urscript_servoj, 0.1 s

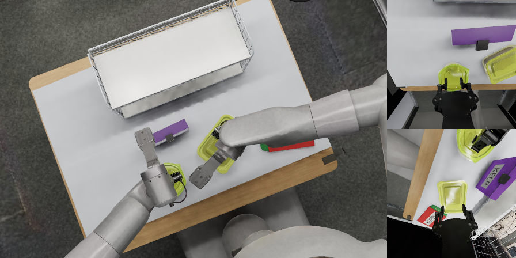R joints 63 21 -101 -96 -7 48 63, 304 -22 114, 0 1 -100, 87 50 0, 58. L joints -41 48 84 -107 -131 24 70, 271 173 88, 0 0 -100, 3 -100 0, 40. Camera 285 88 1378, 7 -3 -100, -38 -92 0
servoj([1.1004, 0.3619, -1.7684, -1.6728, -0.1245, 0.8410, 1.0952]) # right
rq_move(45) # right
servoj([-0.7224, 0.8420, 1.4580, -1.8702, -2.2802, 0.4133, 1.2155]) # left
rq_move(112) # left

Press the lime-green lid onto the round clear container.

rq_move(46) # right
servoj([-0.7558, 0.8315, 1.5203, -1.8477, -2.2759, 0.3892, 1.1784]) # left
rq_move(110) # left
